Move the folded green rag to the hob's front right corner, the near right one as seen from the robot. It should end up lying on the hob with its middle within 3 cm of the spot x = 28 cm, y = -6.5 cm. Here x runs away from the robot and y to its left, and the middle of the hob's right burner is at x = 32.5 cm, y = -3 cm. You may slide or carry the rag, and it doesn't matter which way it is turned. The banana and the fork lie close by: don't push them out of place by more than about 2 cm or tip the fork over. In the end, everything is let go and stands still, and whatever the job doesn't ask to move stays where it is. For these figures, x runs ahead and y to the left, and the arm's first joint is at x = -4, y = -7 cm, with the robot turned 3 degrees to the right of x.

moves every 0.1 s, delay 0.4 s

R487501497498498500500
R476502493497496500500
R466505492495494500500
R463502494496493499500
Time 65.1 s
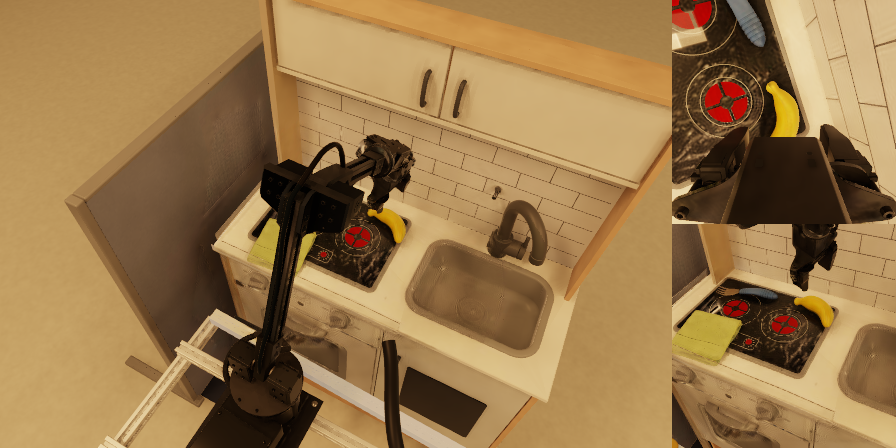C551 R523673405498595532429521433056

R466502495496493499500
R466504494496493499500
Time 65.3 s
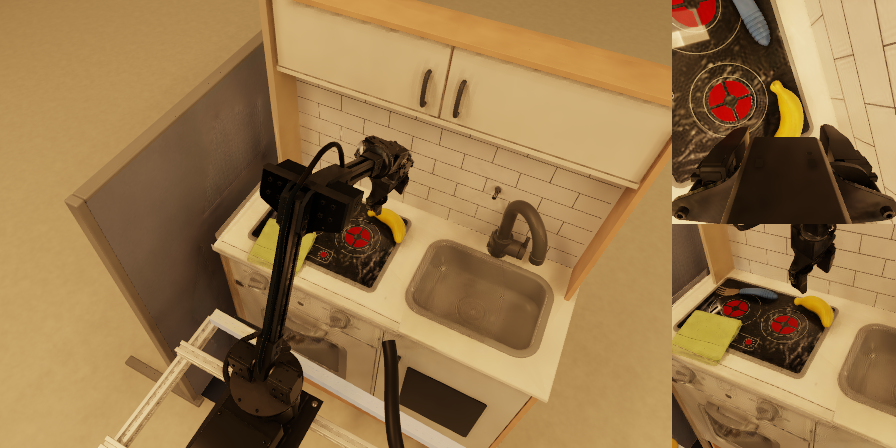C551 R519675403497596528431518430056

R465506494496493499500
R469505494496494499500
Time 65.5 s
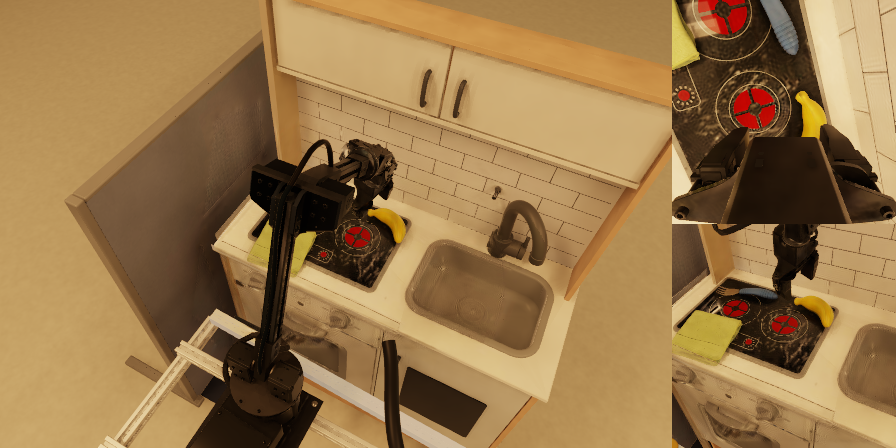C551 R512676402497597525434516426056

R469506495496493499500
R468508494495492499500
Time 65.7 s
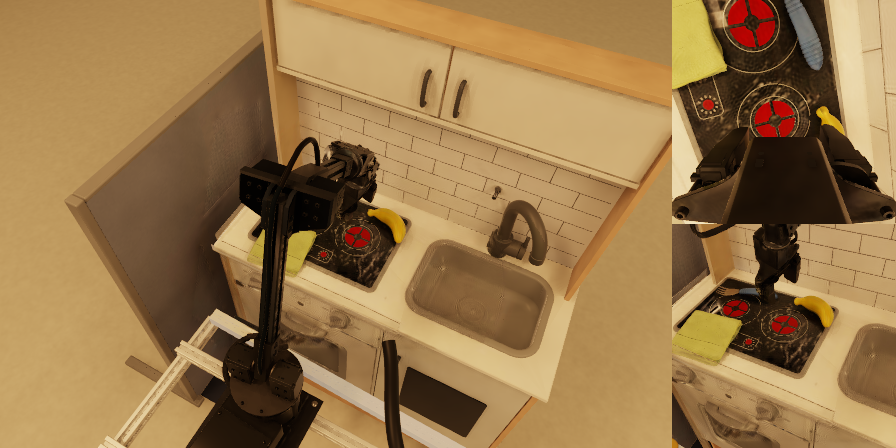C551 R505677400496598521438515423056

R474507495496494500500
R473509495496493499500
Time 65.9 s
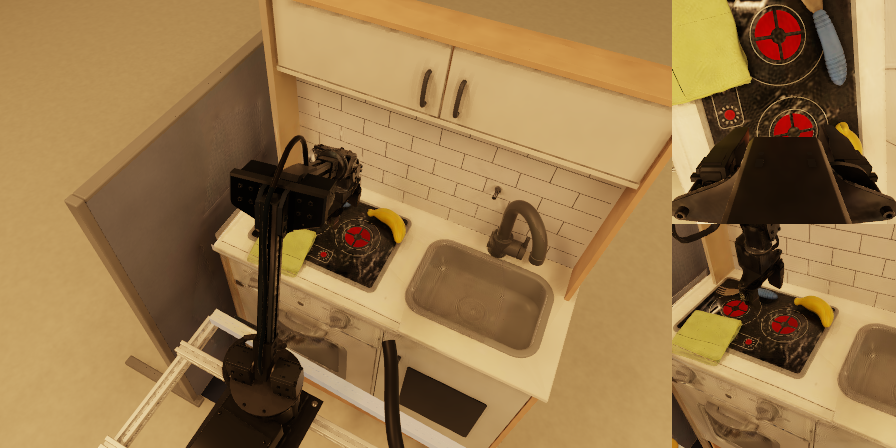C551 R499679399496598517442512419056

R472513494494493499500
R477510495495494500500
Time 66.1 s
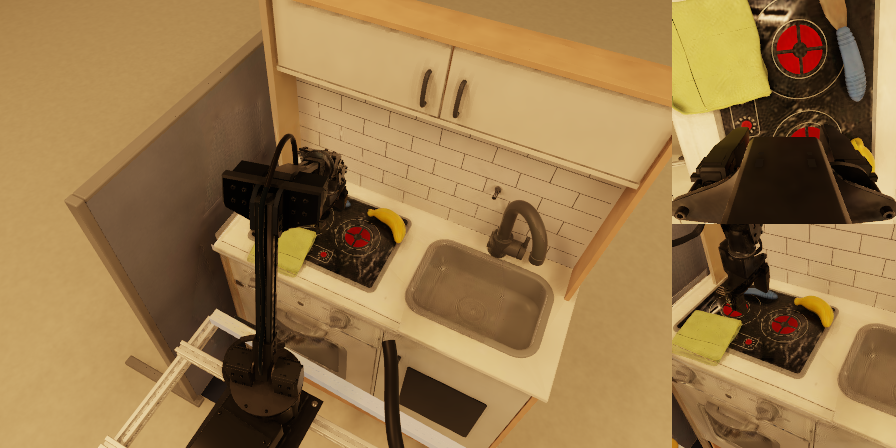C551 R493680398496599514447510416056

R481510496496494500500
R484513494495495499500
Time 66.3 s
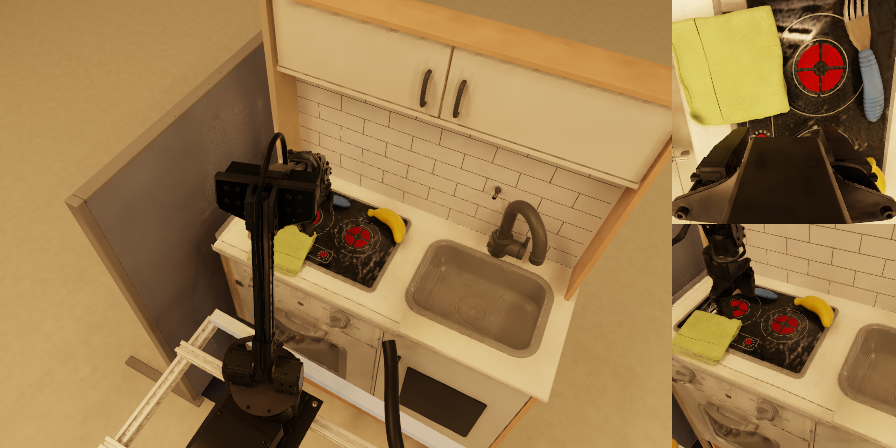C551 R488681397497599512451509414056

R485512494495496499500
R487511496496497500500
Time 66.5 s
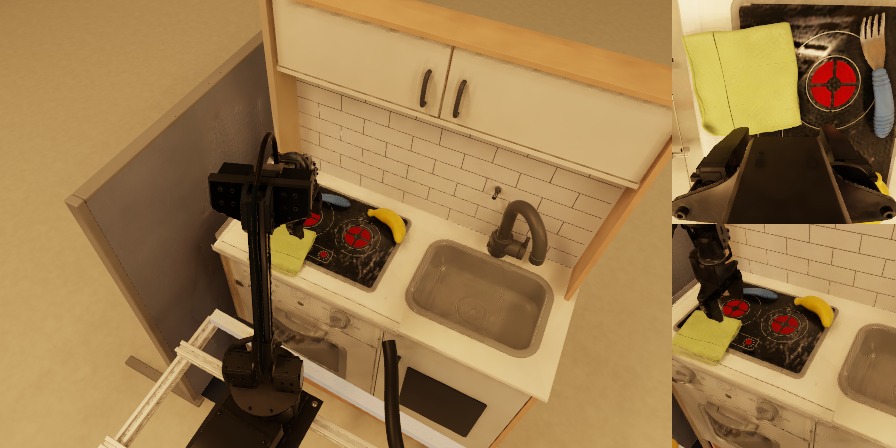C551 R483682397497599510456508411056

R493506498
R496506497498499500500
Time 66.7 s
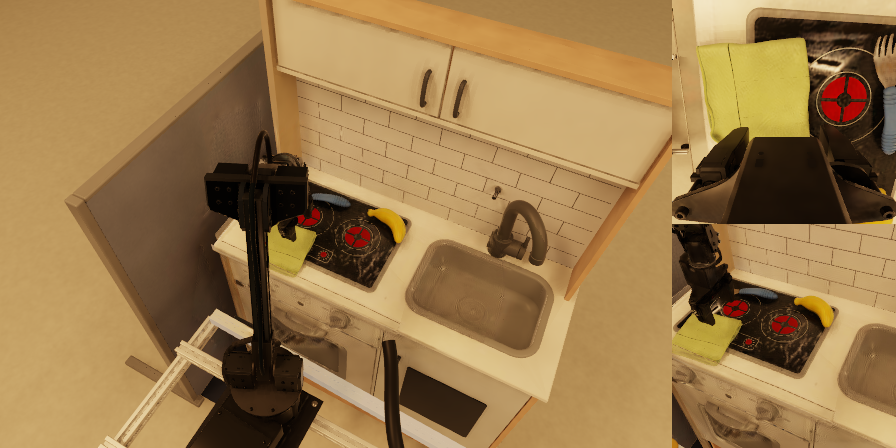C551 R480684396497600508459506409056

R496506498498499500500
R495507498497499500500
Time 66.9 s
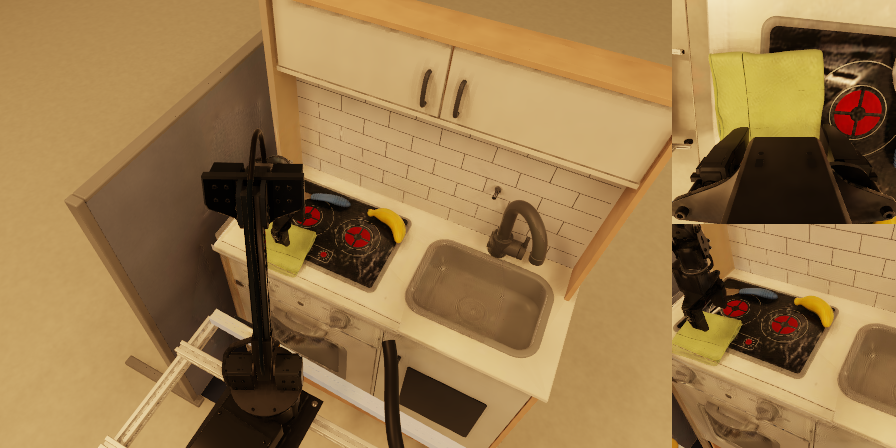C551 R477686395497600505462504408056

R496507498497499499500
R496506498498499499500
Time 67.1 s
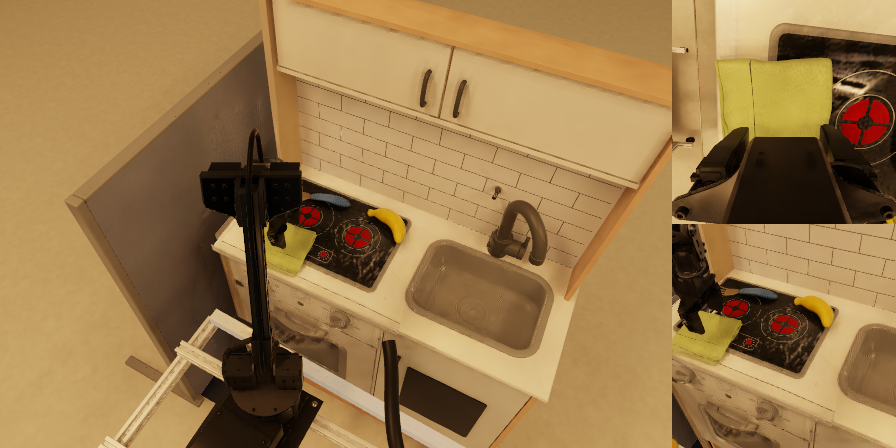C551 R476687395497600504463503407056

R496506498498499500500
R497504499
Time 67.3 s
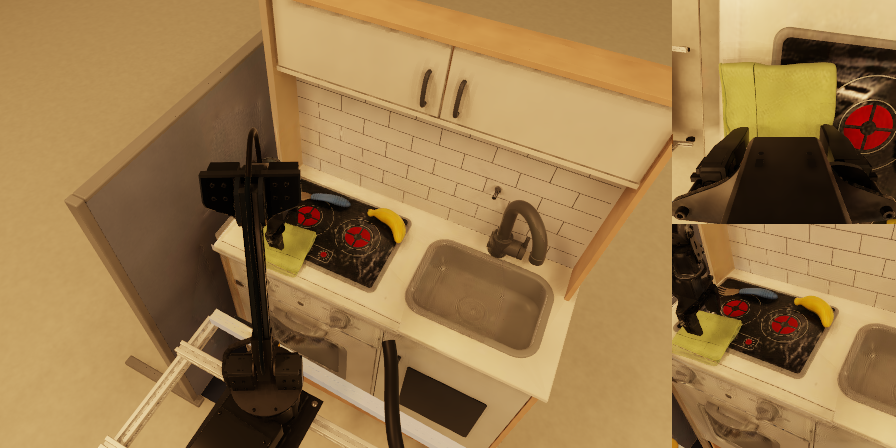C551 R474688394497600503465501407056

R500503500
hold
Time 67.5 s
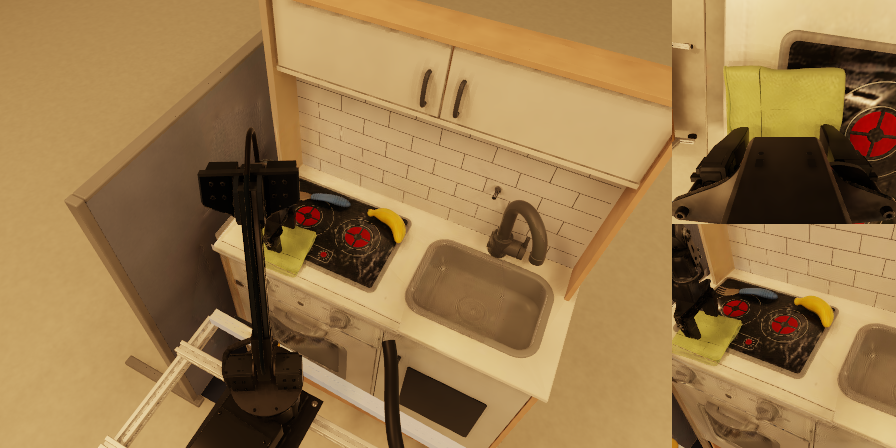C551 R473690394498600501466500406056

hold
hold
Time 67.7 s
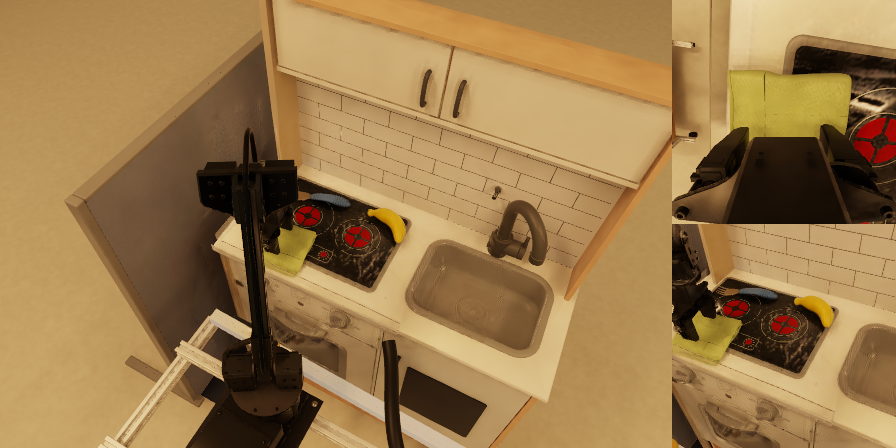C551 R472690393498600500467499406056

hold
hold
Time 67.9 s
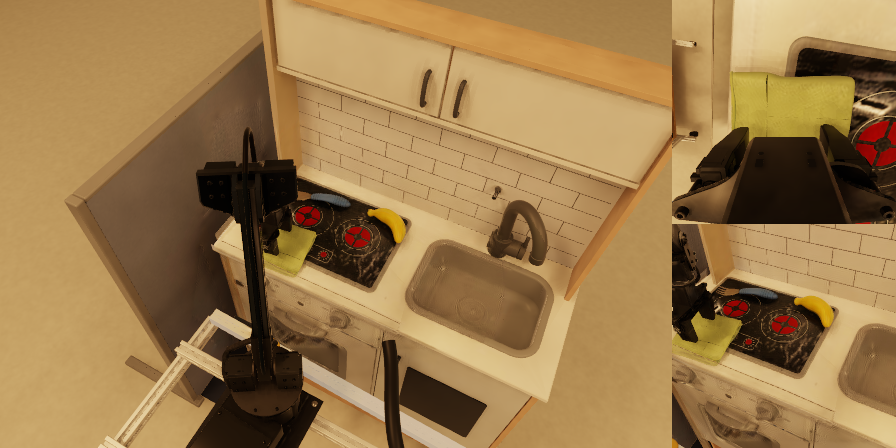C551 R472691393498600499467499406056

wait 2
R501503500
R500506500
R500507500
R500507500
R500507500
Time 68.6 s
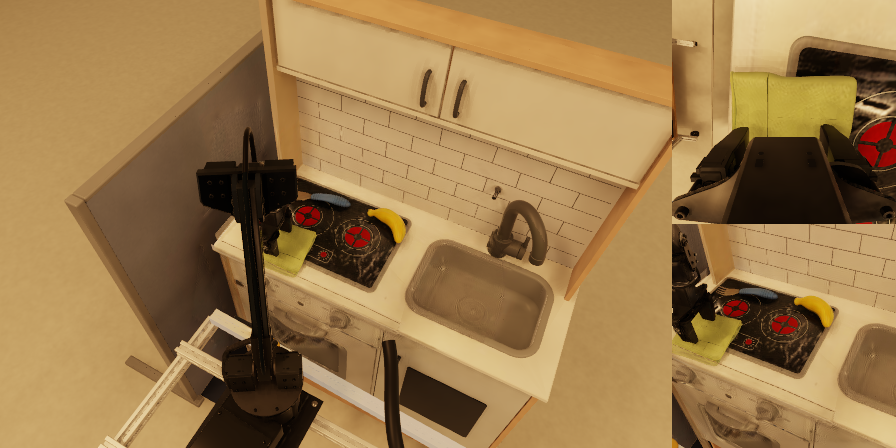C551 R472691393498600499467499406056

R500507499
R500507500
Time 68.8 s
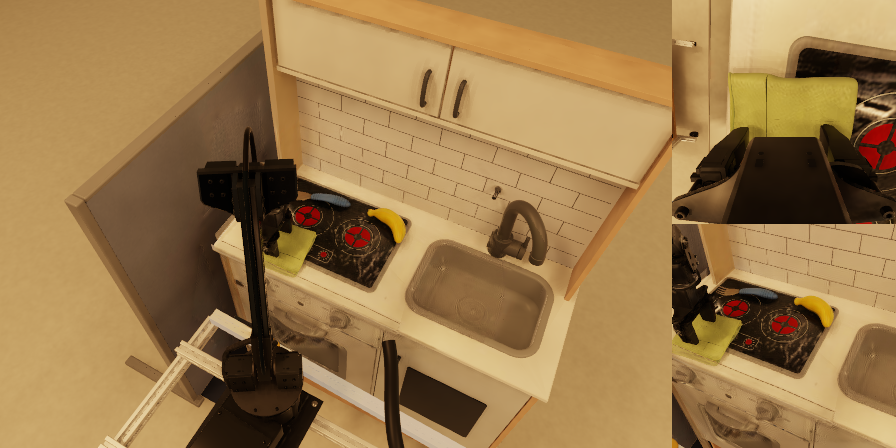C551 R472692393498600500467499406056

R500507500
R500507500
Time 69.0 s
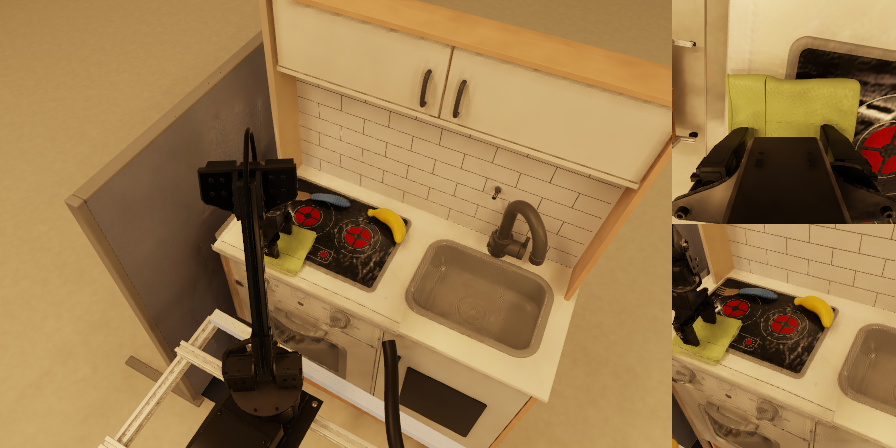C551 R472694394498600500467499406056

R500510498
R500500500
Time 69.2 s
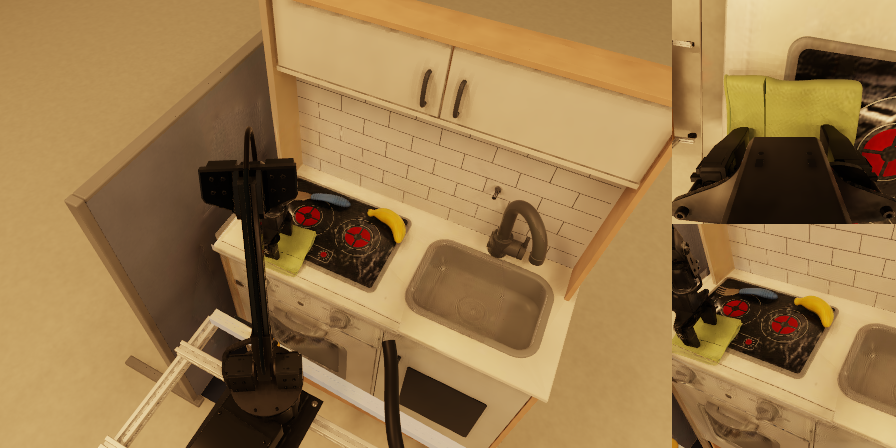C551 R472694394498600500467500406056

R500500500500500500500
R500503499
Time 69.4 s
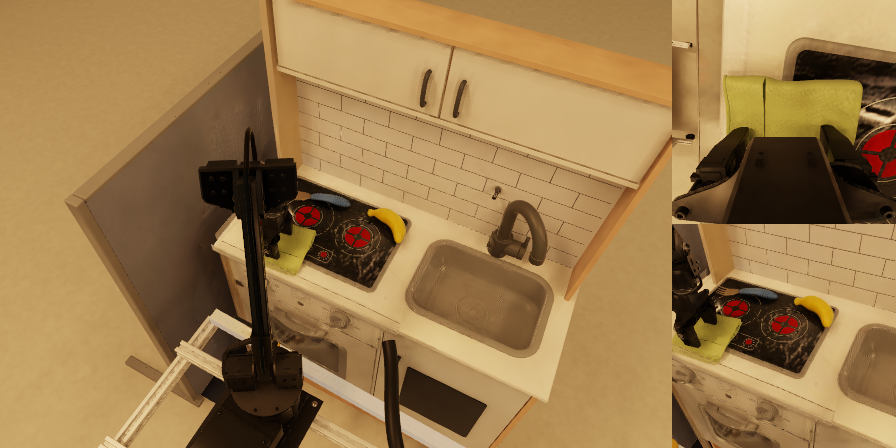C551 R472695394498600501467501406056

R500502498
R511503496499501500500
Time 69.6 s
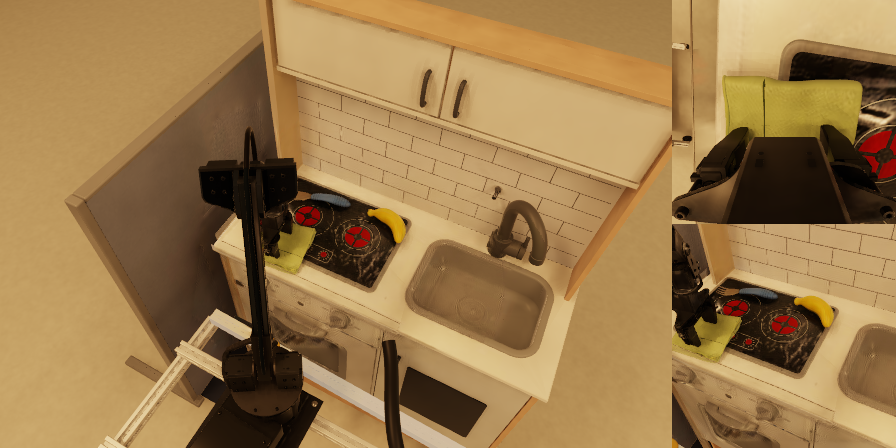C551 R472695395498600503467502406056

R523503494499502500500
R533503491499504500500
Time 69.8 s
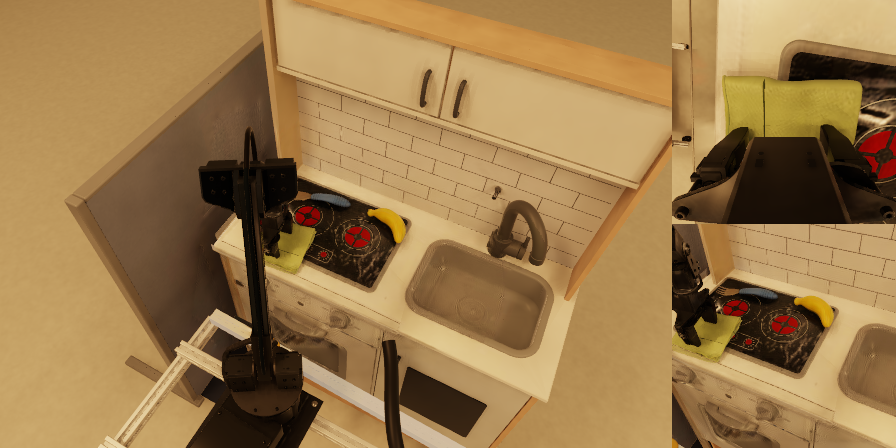C551 R472695395498600503467502406056

R541503488499507500500
R538503487498507500500
R539503487498506500500
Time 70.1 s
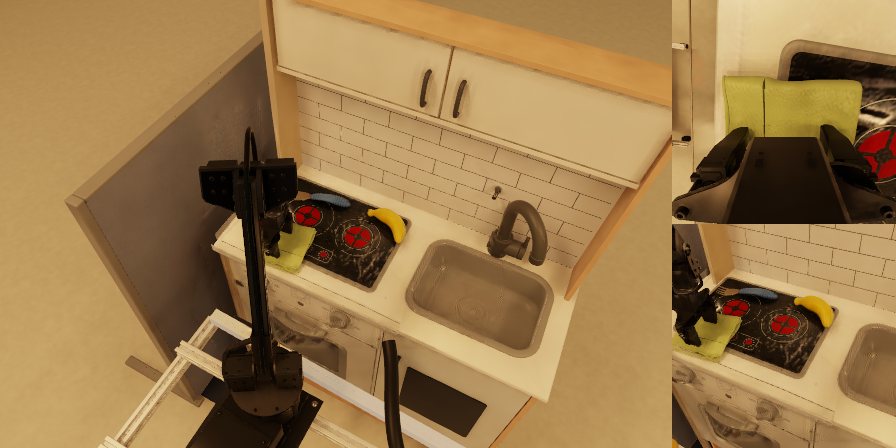C551 R474695396498600504469503405056

R542503487498506500500
R538503486498507500500
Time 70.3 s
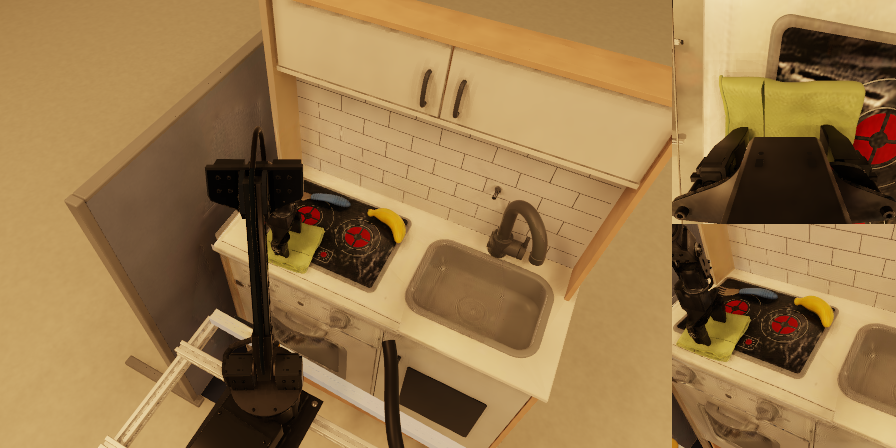C551 R480695395498600504466503406056

R536503487499507501500
R533503487498505501500
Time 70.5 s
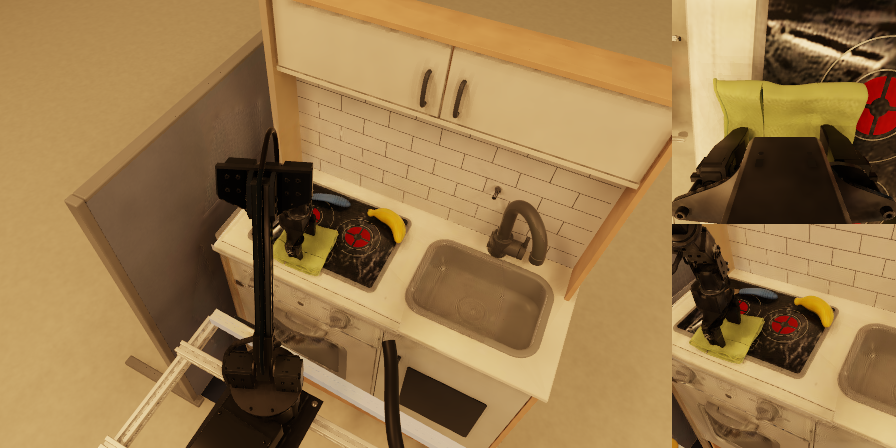C551 R486695394498600504464503407056

R530502488498505500500
R525503490498505500500
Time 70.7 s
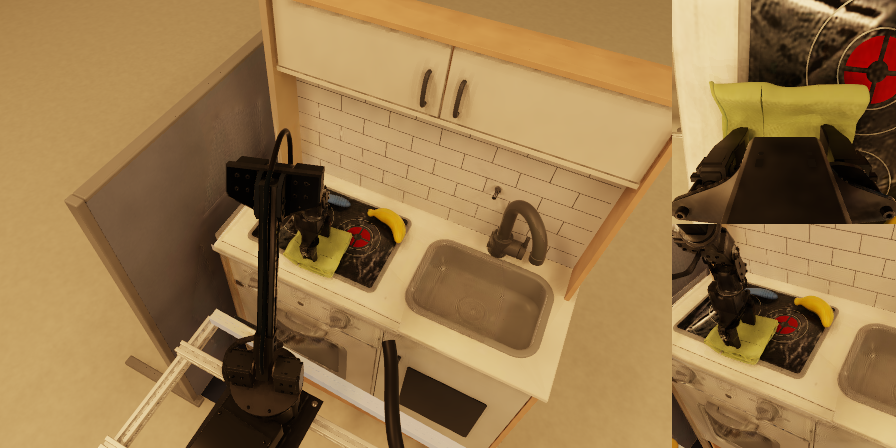C551 R494695392499600504460503408056

R520503492499503501500
R516503493
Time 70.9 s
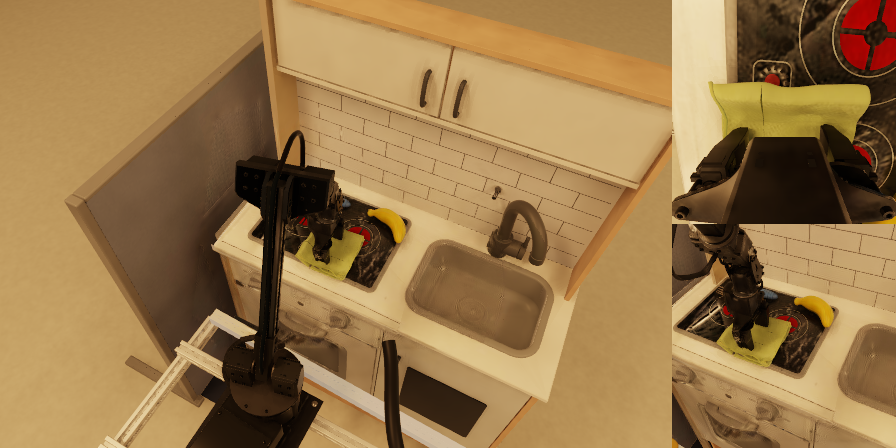C551 R498695391499600504460503408056

R513503493498503501500
R511503494498503501500
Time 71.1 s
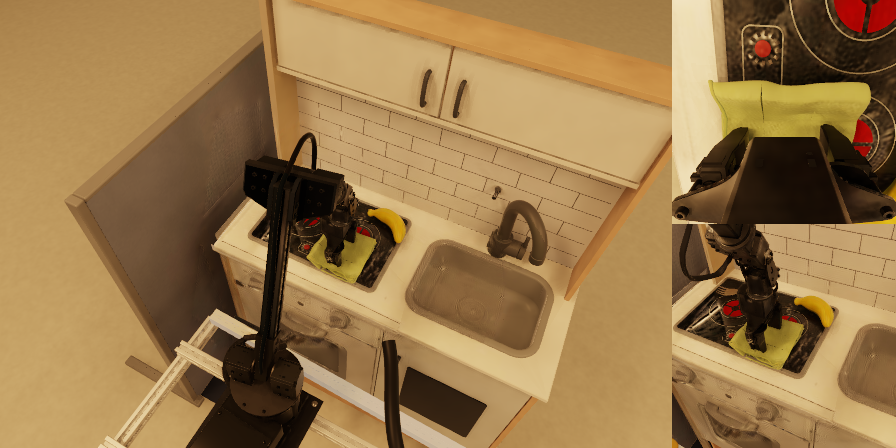C551 R503695390499600504456503410056

R509503494
R509503494
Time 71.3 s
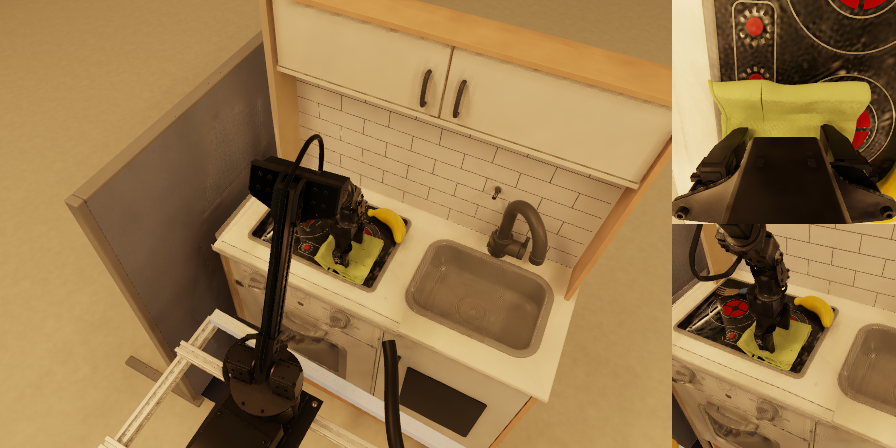C551 R507695389499600504456504410056

R509503494
R508503494498502501500
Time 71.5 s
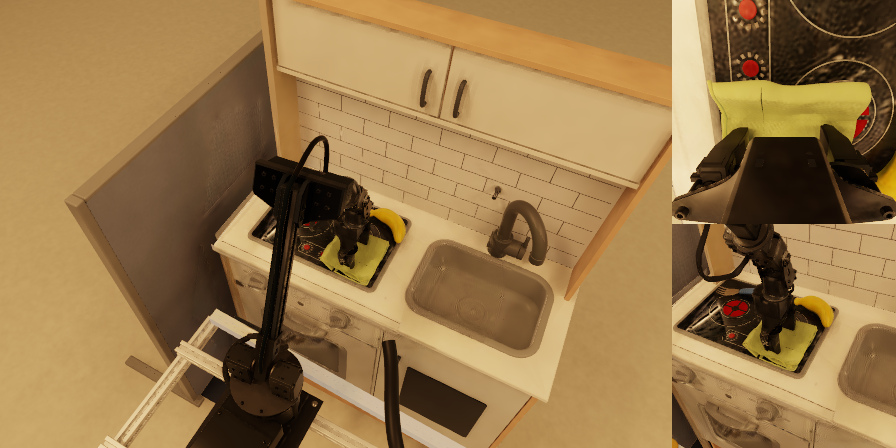C551 R509695389500600504455504411056

R505503494
R502503495
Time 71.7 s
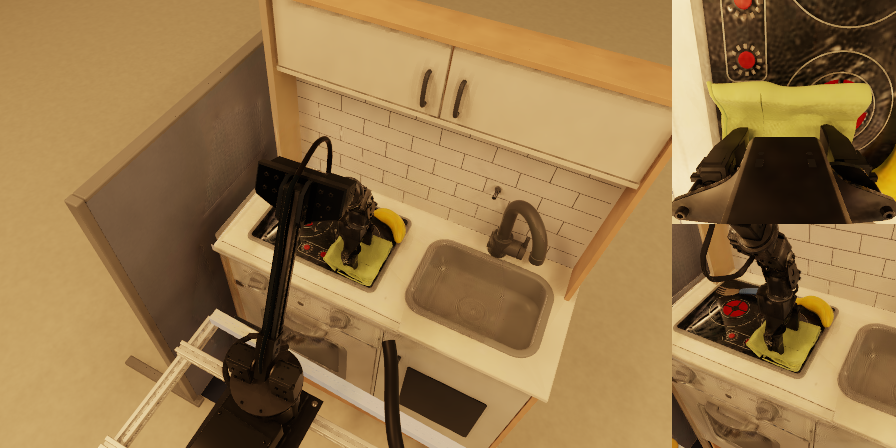C551 R511695389500600504455504411056

R501502496
R501502496
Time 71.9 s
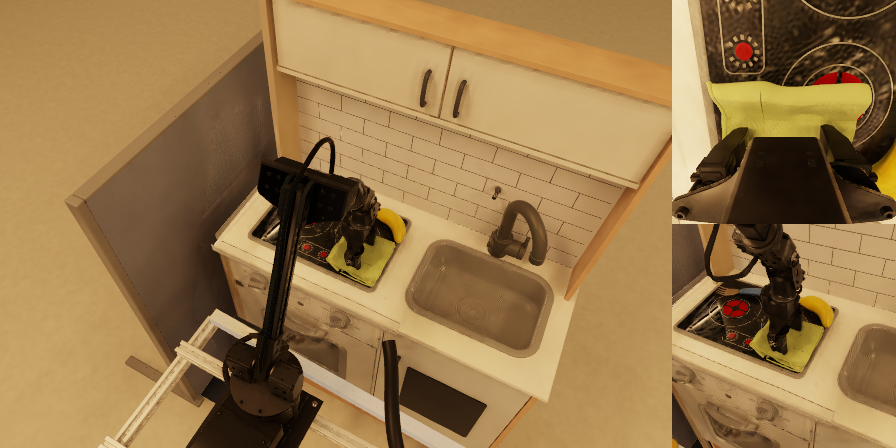C551 R512695389500600504454504411056

R501502496
R501502496
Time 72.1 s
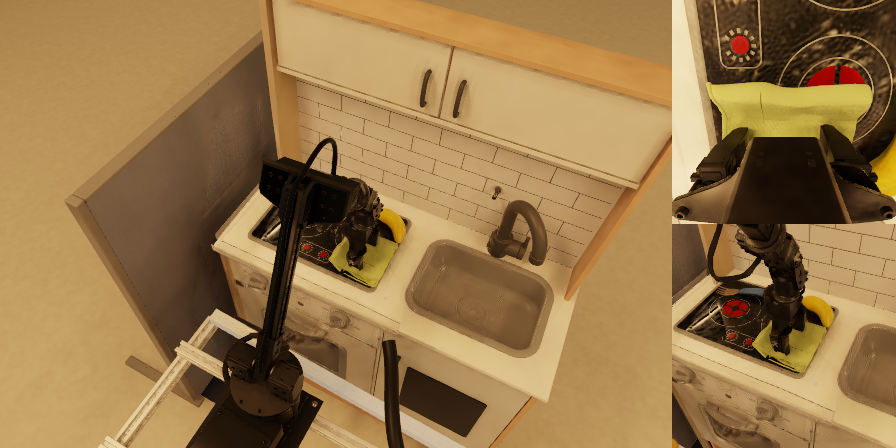C551 R513695388500600504454504411056

R501502497
R500502498
R500502498
R500501498
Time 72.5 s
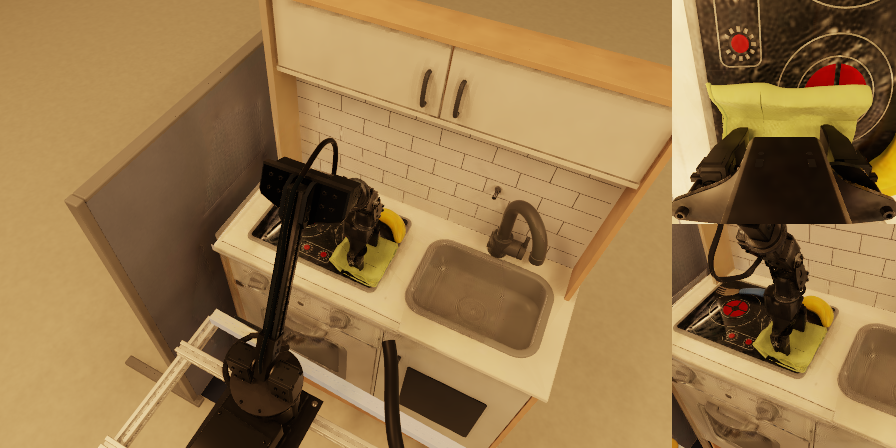C551 R513695388500600504453503412056

hold
R500486499
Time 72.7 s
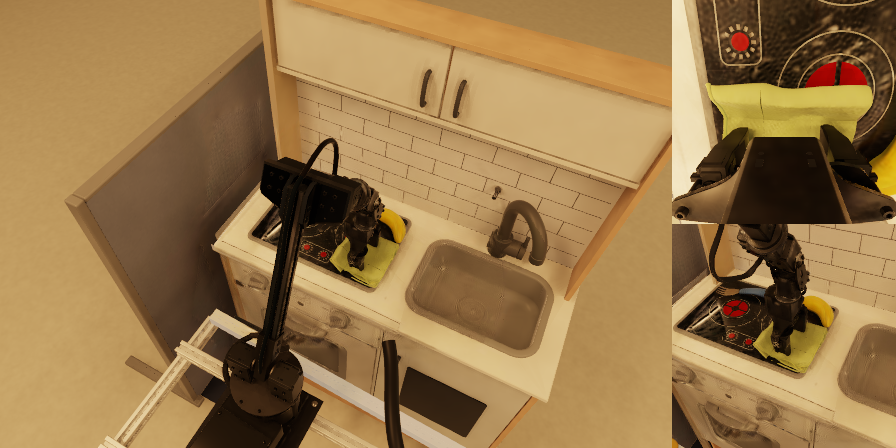C551 R513695388500600504453503412056

R500471500
R501456502
R501445506503500498500
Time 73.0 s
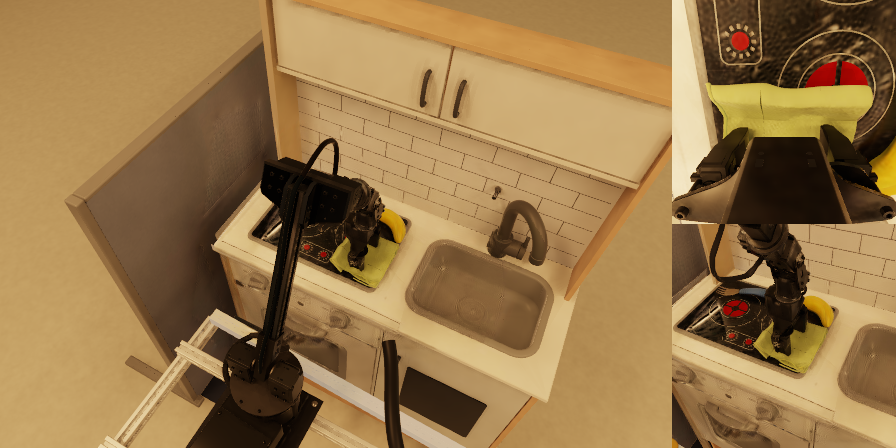C551 R513695388500600504453503412056

R502460507505499497500
R502479508505499497500
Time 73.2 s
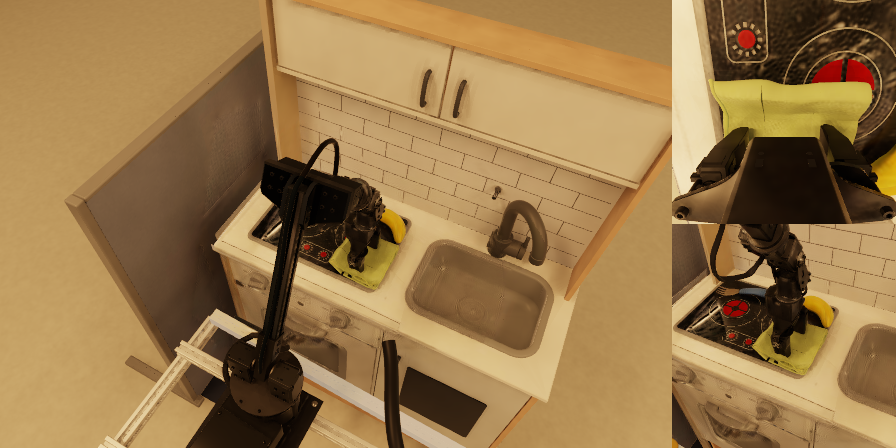C551 R512694385496600497453496412056

R501491505503499498500
R501493505503499498500
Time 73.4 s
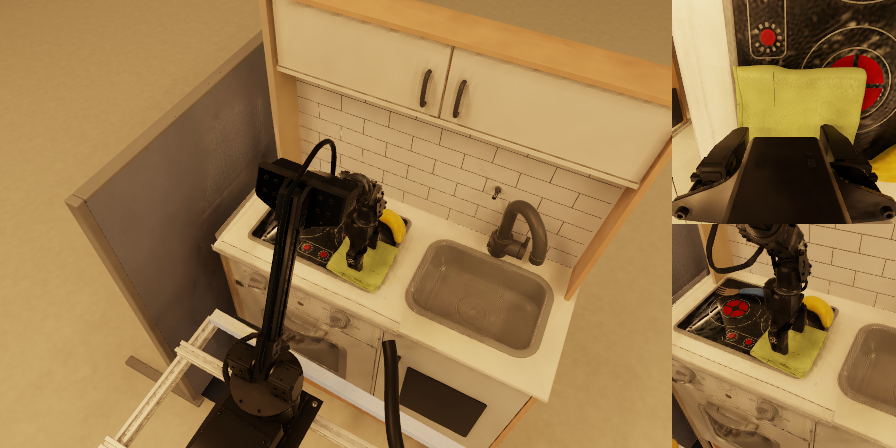C551 R512685384495600496453494412056

R501493505502499498500
R500493505502499498500
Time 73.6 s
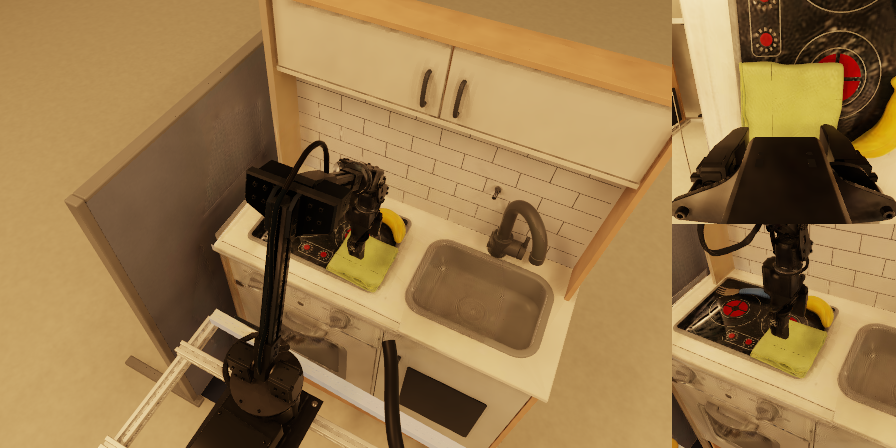C551 R512682385496600498452497412056

R501494504
R500496502
R500498501
hold
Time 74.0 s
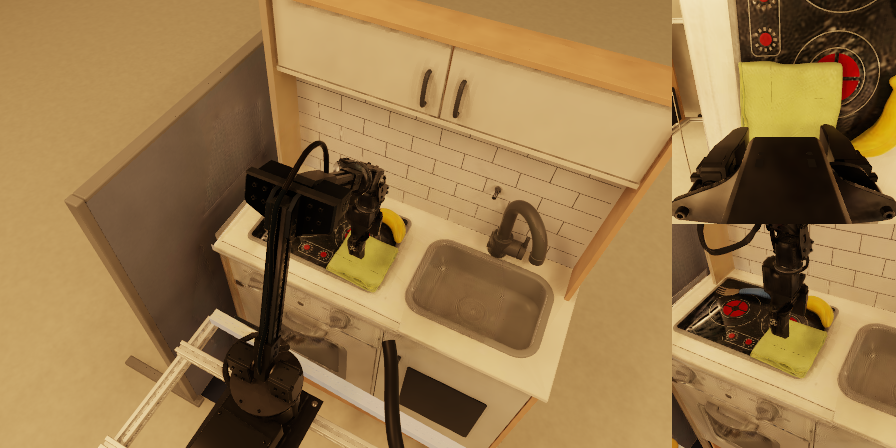C551 R513681385496600498453497412056

hold
hold
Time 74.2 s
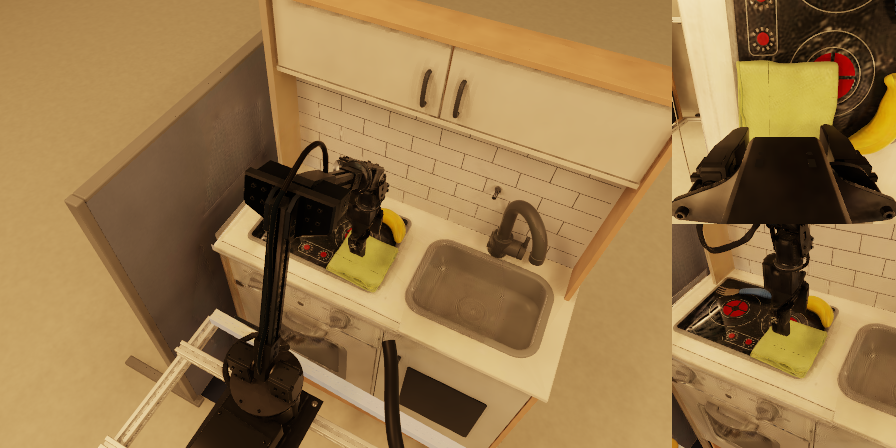C551 R513680386497600500453498412056

hold
hold
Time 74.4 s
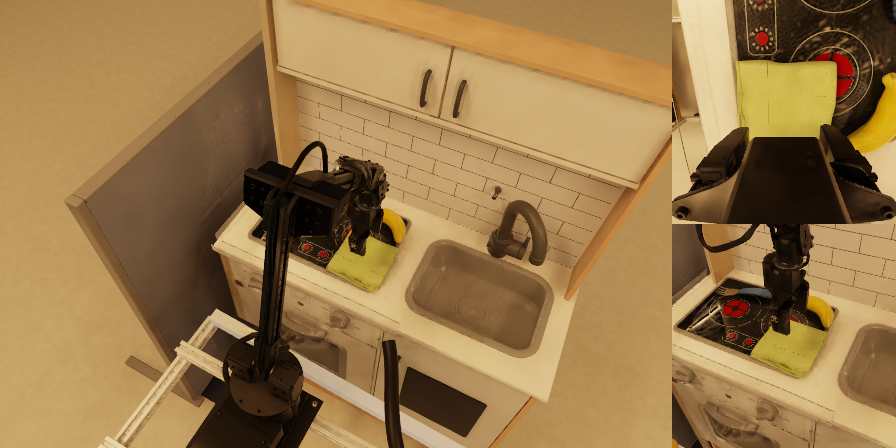C551 R513680386497600500453498412056

hold
hold
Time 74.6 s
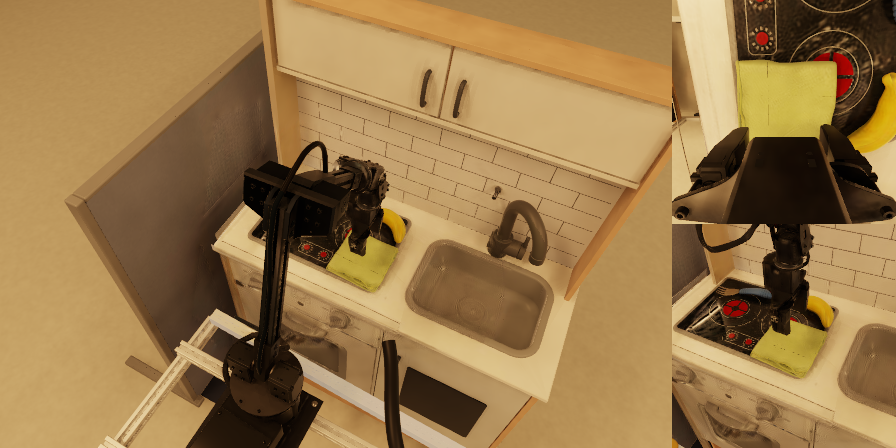C551 R513680386497600500453498412056

hold
hold
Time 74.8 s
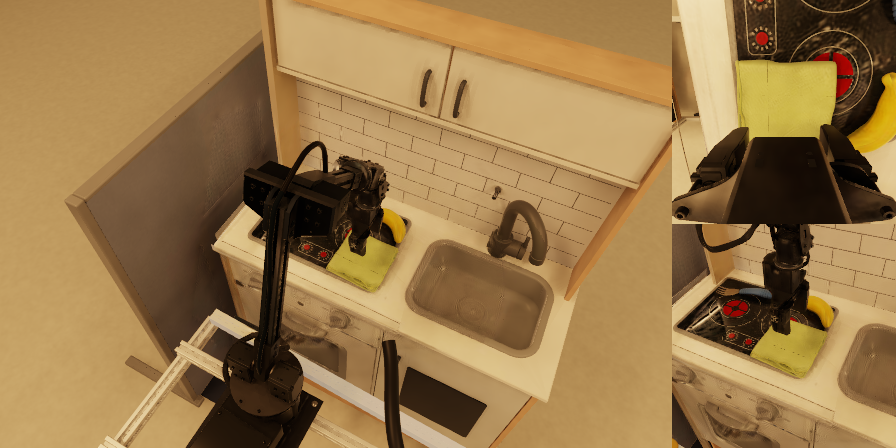C551 R513680386497600500453499412056

hold
hold
